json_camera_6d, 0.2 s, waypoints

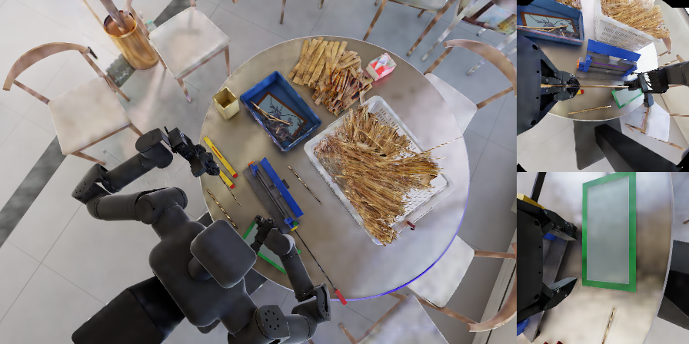R 44 250 1413, 10 6 99, -83 -55 12, 92. L -177 -1 1234, 44 45 78, -80 60 10, 5. Camera 1450, 0 -20 -98
{"right": {"position": [0.044, 0.250, 1.413], "rotation": [-0.549, 0.836, 0.006, -0.829, -0.546, 0.118], "gripper": 0.092}, "left": {"position": [-0.177, -0.001, 1.234], "rotation": [0.418, 0.662, -0.623, -0.795, 0.598, 0.102], "gripper": 0.005}}

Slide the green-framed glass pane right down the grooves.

{"right": {"position": [0.043, 0.253, 1.424], "rotation": [-0.550, 0.835, 0.007, -0.829, -0.547, 0.118], "gripper": 0.092}, "left": {"position": [-0.177, -0.001, 1.234], "rotation": [0.418, 0.661, -0.623, -0.795, 0.598, 0.102], "gripper": 0.000}}
